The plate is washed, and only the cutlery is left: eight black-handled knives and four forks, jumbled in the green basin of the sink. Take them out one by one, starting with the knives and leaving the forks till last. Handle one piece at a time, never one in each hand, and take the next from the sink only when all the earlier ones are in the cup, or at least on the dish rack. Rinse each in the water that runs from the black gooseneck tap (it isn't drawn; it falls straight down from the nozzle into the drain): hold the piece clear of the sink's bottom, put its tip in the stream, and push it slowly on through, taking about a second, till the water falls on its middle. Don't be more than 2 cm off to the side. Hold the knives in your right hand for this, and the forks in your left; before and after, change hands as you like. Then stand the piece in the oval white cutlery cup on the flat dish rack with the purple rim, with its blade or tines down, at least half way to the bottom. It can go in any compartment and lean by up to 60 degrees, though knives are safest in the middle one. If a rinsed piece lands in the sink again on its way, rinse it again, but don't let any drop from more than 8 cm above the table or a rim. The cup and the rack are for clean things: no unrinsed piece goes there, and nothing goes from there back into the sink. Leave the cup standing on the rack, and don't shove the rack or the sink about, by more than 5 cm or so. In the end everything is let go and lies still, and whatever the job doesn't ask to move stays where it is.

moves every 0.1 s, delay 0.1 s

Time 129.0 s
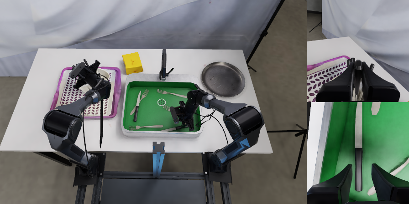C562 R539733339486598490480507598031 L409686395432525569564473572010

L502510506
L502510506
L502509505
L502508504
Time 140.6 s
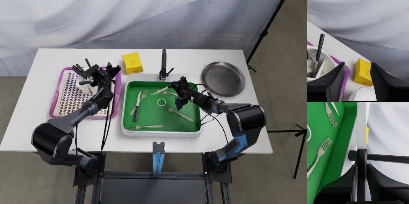C562 R526708385440533573485406530016 L444683395487530595586456526042

R479506485 L527503497495520499500
R478506485 L527503496495520500500
R476506486501495495490 L527502495495520501500
R474505487505490491490 L527500494495519502500
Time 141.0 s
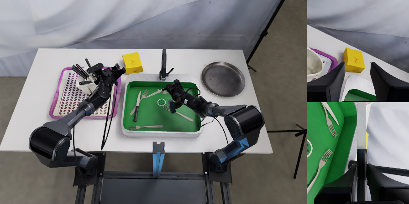C562 R519708381440533573484406530016 L454684394509535593590456508042

R473504489509485488490 L526498493494519503500
R472503491511483487490 L524497492494518504500
R471502492512482487490 L523498491493518505500
R470502492513481487490 L521498490493518507500
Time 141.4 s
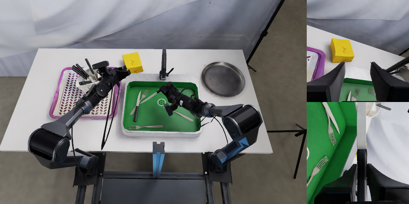C562 R511707379434532568472406517016 L463683392528541587590458491042

R470501493514481487490 L519499489493517508500
R470500493515480488490 L517500488492516508500
R470500493516480488490 L515502487491515509500
R469500493516481489490 L514503486490515510500
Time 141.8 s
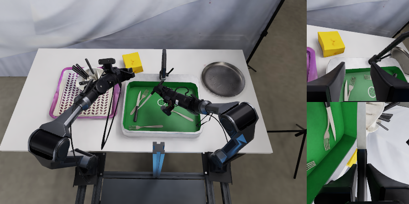C562 R502705378426531559458409495016 L471682387541550576590465475042

R470499493516481489490 L513505486489514511500
R470499493516481490490 L512506485488513511500
R471499493517481490490 L511507484488512512500
R471500492517481490490 L511508483487512512500
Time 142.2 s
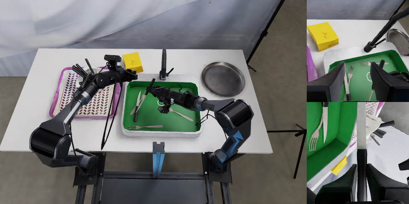C562 R493703377418529550453417469016 L475681382546562563589472463042

R472500492517482491490 L511509483487511513500
R472500492517482491490 L510511483486510513500
R480502493512487494490 L511517487487508513500
R489504494506493496490 L513522490487507512500
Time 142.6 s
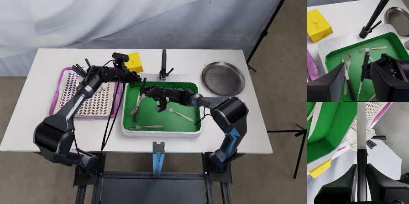C562 R485700375412527539454430446016 L479683377545575548586478454042

R494506495502496498490 L512526497491504509500
R496506496 L510526502494502505500
R496506497 L508523506497500503500
R497506497 L505515506
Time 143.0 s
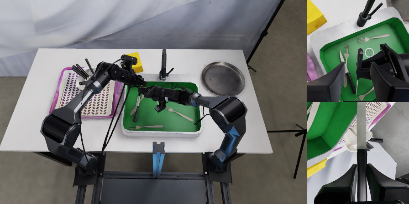C562 R483700375411527537455432442016 L483690375540583538585482451042

R497504497 L505512506
R498502498 L504512506
L504513506
L503514506
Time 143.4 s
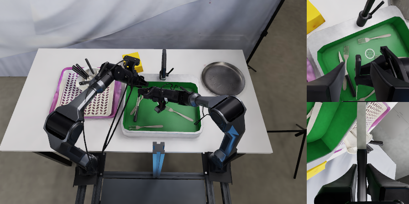C562 R482702374411528536455433441016 L485693377540584538585482451042

L503514505
L503514504
L503515503
L501512502
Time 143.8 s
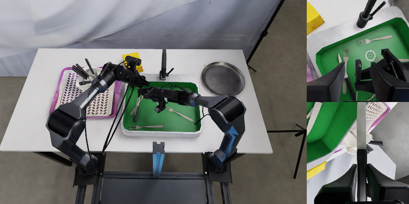C562 R482702374411528536455433441016 L486695378540583539585482451042

L500510501
L499508500
L499507500
L499507500
L499507500
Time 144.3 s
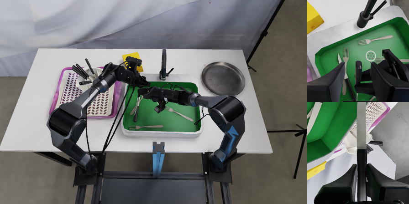C562 R482702374411528536455433441016 L487696379539583539585483451042

L500506500
L500504500
hold
hold
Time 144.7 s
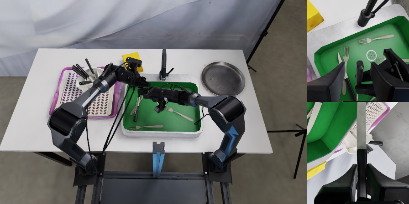C562 R482702374411528536455433441016 L486698379539584538586482451042

hold
L500500500500500500460
L500500500500500500460
L500500500500500500474
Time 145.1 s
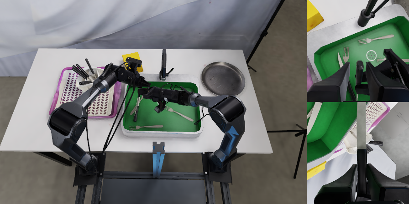C562 R482702374411528536455433441016 L487698379539584538586482452019

L499500500500500500490
L499500501500500500491
L499500501500500500491
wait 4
R500500500500500500519
R500500500500500500519
R500500500500500500514
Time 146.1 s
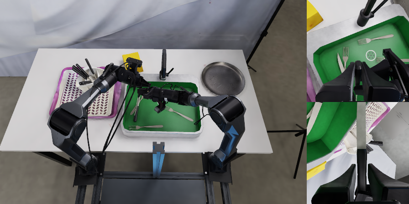C562 R482702374411528535455433441032 L487698378539584538586482451010

hold
R507498497 L496492497
R514495494 L493485494
R525493488499501498500 L486474495503499497491
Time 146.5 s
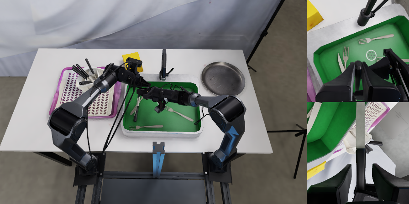C562 R483701373411528535456433440033 L486698378539584537586482452010

R535492486498503497500 L481465496506498494491
R525501490496508492500 L478464505512495490491
R511511495494512488500 L478469510515492488491
R500519499491516484500 L478475517518490487491
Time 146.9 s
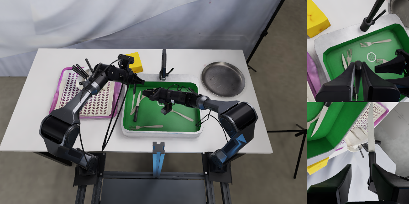C562 R490698370413532538451435442033 L480689379542578545586480454010

R494521500489517484500 L478476520519488487491
R491519501489518485500 L476477521519486487491
R490517501488518486500 L475478521519485488491
R490519497486518485500 L472478520518483489491
